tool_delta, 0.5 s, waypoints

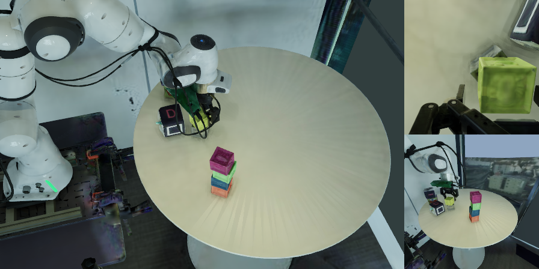R 2 1132 881, 0 100 0, -58 0 82, 87. Camera 1216, 0 81 58, 100 0 0

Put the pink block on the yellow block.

R524459406499501485501
